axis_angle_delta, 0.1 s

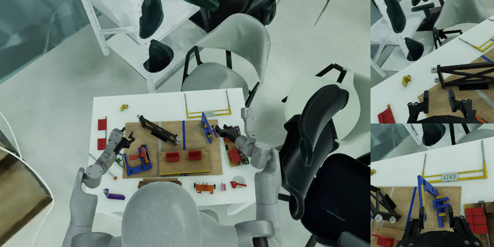R 471 -226 159, 71 39 -58, 17 -90 -40, 37. L 476 192 169, 82 -39 -41, -49 -85 -18, 33. Camera 18 -35 1278, 40 -2 -92, -7 -100 -1

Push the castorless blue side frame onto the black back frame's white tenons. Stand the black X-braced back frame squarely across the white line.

right position: 0.5 0.3 -0.5; rotation: 0.96 0.27 0.11 9.5; gripper: 3.7
left position: 0.6 -1.0 -0.2; rotation: 0.53 0.18 -0.83 9.7; gripper: 3.2
